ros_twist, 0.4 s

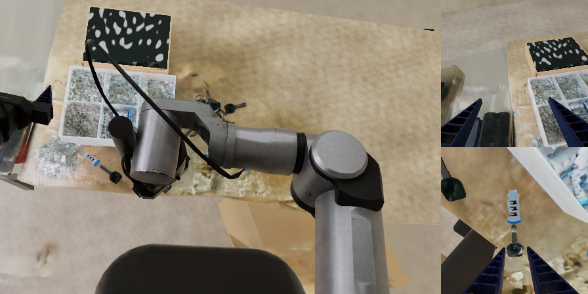R 283 4 15, -5 0 -100, 71 -70 -3, 35. L 437 288 147, 83 -10 -55, -13 -99 -2, 103. Camera 150 9 857, 26 -14 -96, 4 -99 16

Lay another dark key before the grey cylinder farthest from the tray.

right_twist: {linear: {x: 0.000, y: 0.000, z: 0.012}, angular: {x: 0.00, y: 0.00, z: 0.00}}
right_gripper: {position: 0.035}
left_twist: {linear: {x: 0.000, y: 0.000, z: 0.000}, angular: {x: 0.00, y: 0.00, z: 0.00}}
left_gripper: {position: 0.103}
